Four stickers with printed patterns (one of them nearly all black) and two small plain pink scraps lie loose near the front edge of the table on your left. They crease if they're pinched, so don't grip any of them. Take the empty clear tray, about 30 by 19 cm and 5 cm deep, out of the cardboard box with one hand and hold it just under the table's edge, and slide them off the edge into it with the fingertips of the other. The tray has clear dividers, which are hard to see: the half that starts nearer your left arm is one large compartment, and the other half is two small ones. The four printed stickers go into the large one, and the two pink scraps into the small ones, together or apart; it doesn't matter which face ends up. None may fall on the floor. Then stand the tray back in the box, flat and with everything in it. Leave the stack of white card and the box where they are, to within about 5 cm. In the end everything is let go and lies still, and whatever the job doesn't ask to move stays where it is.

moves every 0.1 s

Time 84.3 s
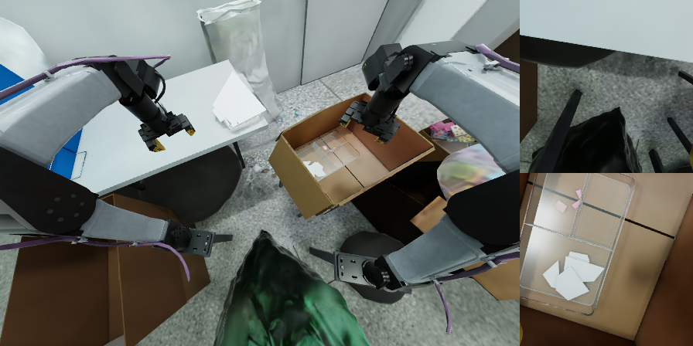C567 R577604332526595518575492434093 L416603328492599508583502556092

R505476505510504500500
R504481505508503500500
R503490505505502500500
R502499506
R501501505
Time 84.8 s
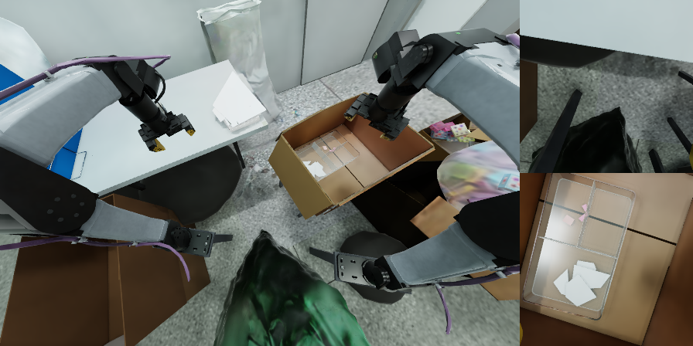C567 R578598332527593525573497431093 L416603328492599508583502556092

R500501504
R500501503
R499501503
R499501502
R499501502
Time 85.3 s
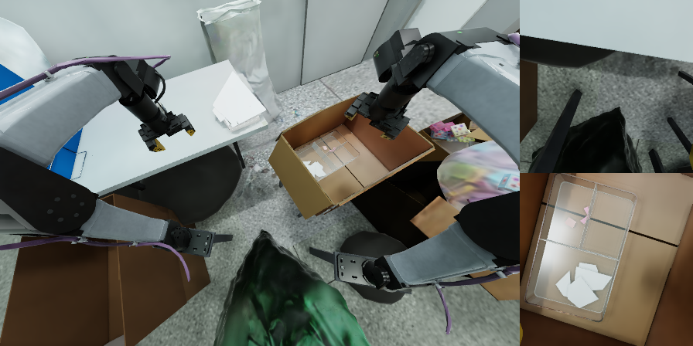C567 R578598333527593526572498431093 L416603328492599508583502556092

R499502501
R500503501
R500504501
R499504500
R499503500
R500503500
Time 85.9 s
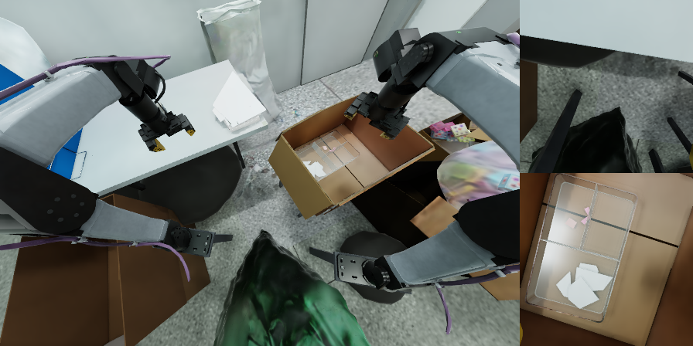C567 R578598333527593526572498431093 L416603328492599508583502556093

hold
hold
hold
hold
hold
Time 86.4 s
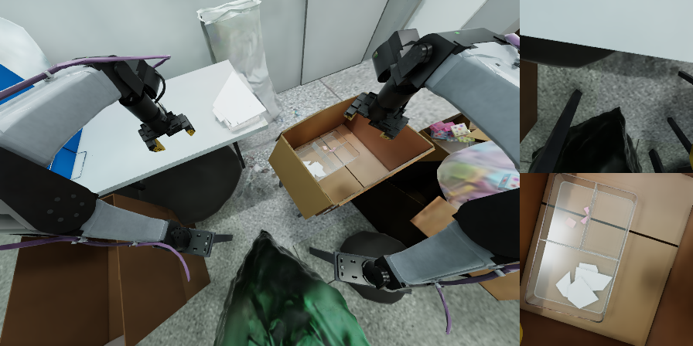C567 R578598333527593525572498431093 L416603328492599508583502556093

hold
hold
hold
hold
hold
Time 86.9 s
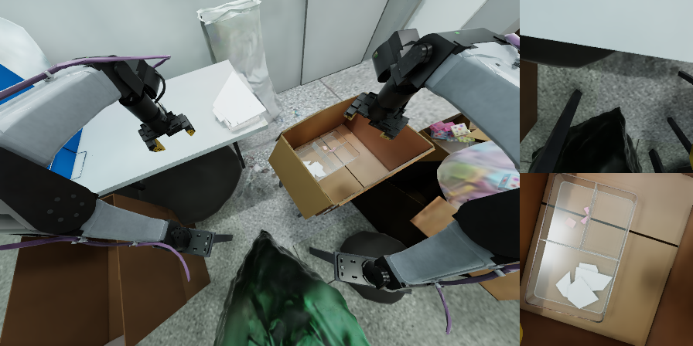C567 R578598333527593525572498431093 L416603328492599508583502556093

hold
hold
hold
hold
hold
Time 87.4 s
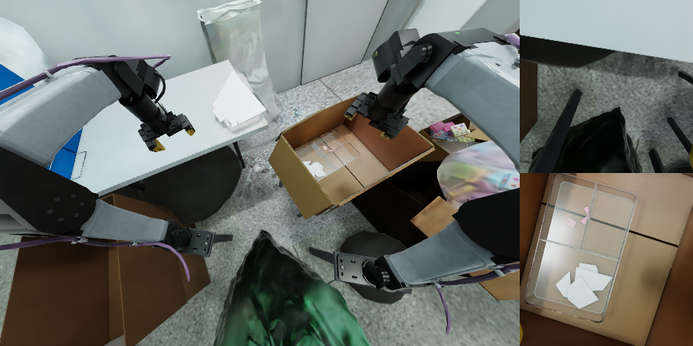C567 R578598333527593525572498431093 L416603328492599508583502556093

done
